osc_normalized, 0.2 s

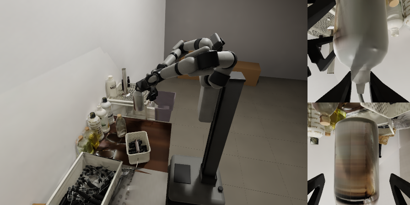R 417 60 319, 49 71 -50, -82 57 0, 89. L 440 88 390, 63 -43 -64, 56 83 0, 23. Camera 194 1086 982, 12 -82 -56, -99 -14 0

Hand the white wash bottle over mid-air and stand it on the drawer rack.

[0.022, 0.026, -0.024, 0.000, 0.000, 0.000, -0.99, 0.000, 0.000, 0.000, 0.000, 0.000, 0.000, 1.00]
